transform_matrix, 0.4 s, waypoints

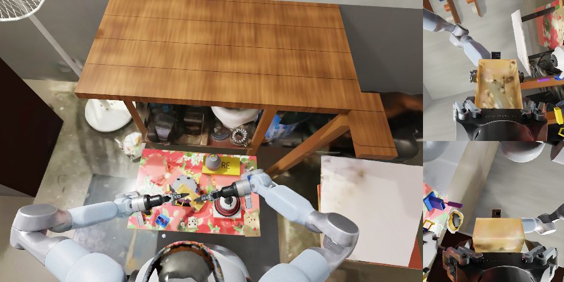R 320 34 290, -27 95 -13, -31 4 95, 103. L 344 59 296, 25 -96 11, 30 -3 -95, 81. Camera 75 -31 1362, 45 1 -89, 6 -100 2
right matrix: -0.912 -0.307 -0.272 0.320 -0.298 0.038 0.954 0.034 -0.283 0.951 -0.126 0.290; gripper: 0.103
left matrix: -0.921 0.303 0.246 0.344 -0.268 -0.033 -0.963 0.059 -0.284 -0.952 0.112 0.296; gripper: 0.081

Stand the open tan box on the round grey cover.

right matrix: -0.918 -0.300 -0.259 0.338 -0.285 0.043 0.958 -0.038 -0.276 0.953 -0.125 0.299
left matrix: -0.920 0.305 0.246 0.344 -0.269 -0.035 -0.963 0.059 -0.285 -0.952 0.114 0.296; gripper: 0.040
